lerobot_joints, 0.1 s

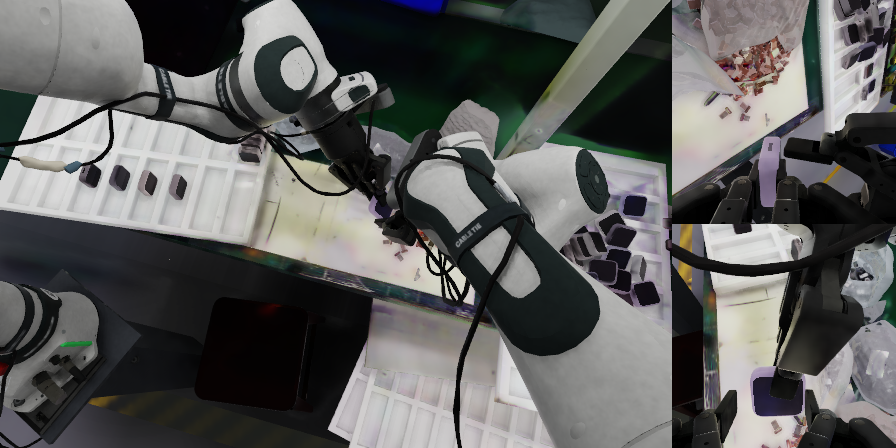R joints -5 22 34 -117 33 142 -99, 519 -12 176, -8 55 -83, 99 17 1, 61. L joints -17 22 -6 -114 -59 130 15, 526 13 171, -12 -70 -70, 13 -71 69, 16. Camera 245 -95 853, 27 20 -94, 58 -81 0
{"right_j1.pos": -5.2, "right_j2.pos": 22.0, "right_j3.pos": 34.3, "right_j4.pos": -117.4, "right_j5.pos": 32.7, "right_j6.pos": 142.0, "right_j7.pos": -99.3, "right_grip.pos": 68, "left_j1.pos": -16.7, "left_j2.pos": 22.3, "left_j3.pos": -6.4, "left_j4.pos": -114.5, "left_j5.pos": -59.4, "left_j6.pos": 129.6, "left_j7.pos": 15.3, "left_grip.pos": 18}

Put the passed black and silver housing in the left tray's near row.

{"right_j1.pos": -8.3, "right_j2.pos": 16.1, "right_j3.pos": 30.8, "right_j4.pos": -121.6, "right_j5.pos": 32.4, "right_j6.pos": 139.5, "right_j7.pos": -93.5, "right_grip.pos": 68, "left_j1.pos": -15.4, "left_j2.pos": 12.5, "left_j3.pos": -3.0, "left_j4.pos": -123.8, "left_j5.pos": -50.4, "left_j6.pos": 127.4, "left_j7.pos": 7.7, "left_grip.pos": 0}
